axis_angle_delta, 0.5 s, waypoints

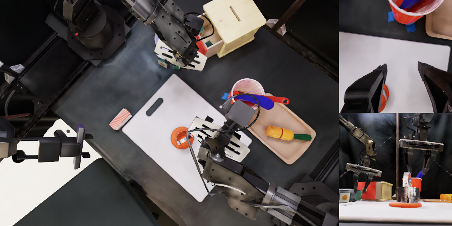R 9 -65 116, 49 8 -87, 17 -99 1, 47. L 95 167 44, 14 17 -98, -36 93 11, 21. Camera -106 10 705, 8 10 -99, 66 -75 -2

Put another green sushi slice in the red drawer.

right position: 0.0 0.0 0.0; rotation: -0.76 -0.48 -0.44 0.1; gripper: 4.7
left position: 3.4 -1.3 13.1; rotation: -0.16 0.05 -0.99 24.1; gripper: 0.0
